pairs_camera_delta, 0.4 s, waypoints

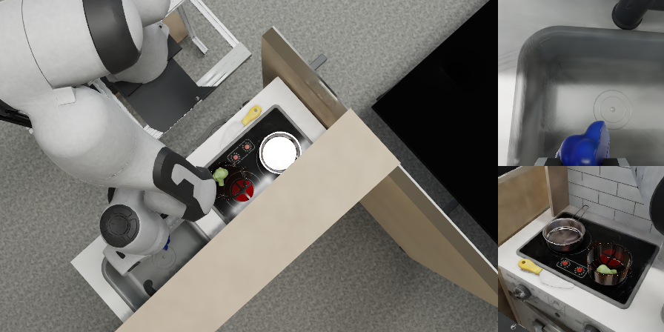R -193 156 1131, 8 20 98, -72 69 -9, 18. Camera 1217, -1 -4 -100

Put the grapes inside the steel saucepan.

position x=+136 y=-121 z=-9 rotation rx=+1.0 ry=+0.2 rz=-5.6 grip=-18
